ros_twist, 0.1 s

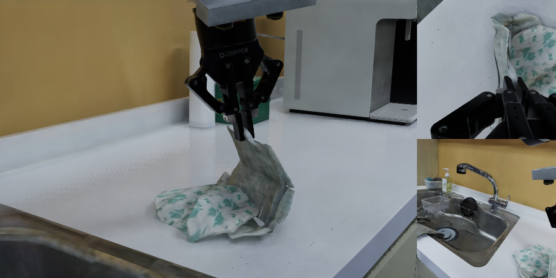R 422 -260 123, -13 -12 -98, 58 80 -18, 9. Camera 56 334 281, 56 -79 -24, -81 -58 0

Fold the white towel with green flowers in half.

twist: {linear: {x: 0.062, y: 0.079, z: -0.004}, angular: {x: -0.18, y: 0.15, z: -0.01}}
gripper: {position: 0.000}
